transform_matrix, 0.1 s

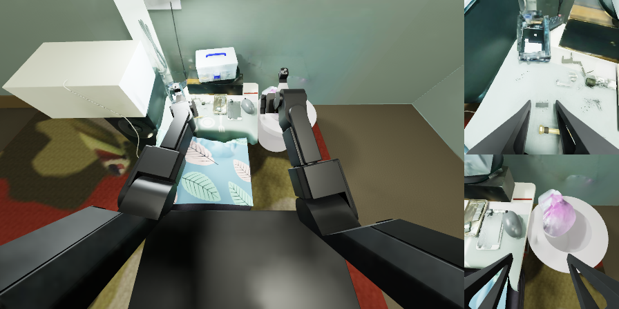R 676 -139 103, 67 0 -74, 0 -100 1, 87. L 730 246 21, 67 24 -70, 34 -94 0, 41. Base. Camera 218 26 514, 50 1 -87, 0 -100 -1
right matrix: 0.738 -0.001 0.674 0.676 0.003 -1.000 -0.004 -0.139 0.674 0.006 -0.738 0.103; gripper: 0.087
left matrix: 0.658 0.336 0.674 0.730 0.234 -0.942 0.240 0.246 0.716 0.000 -0.698 0.021; gripper: 0.041
base: 0.000 0.000 0.000

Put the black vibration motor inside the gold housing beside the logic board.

right matrix: 0.738 0.000 0.675 0.676 0.003 -1.000 -0.003 -0.139 0.675 0.004 -0.738 0.103
left matrix: 0.658 0.336 0.674 0.730 0.234 -0.942 0.240 0.247 0.716 0.000 -0.698 0.017
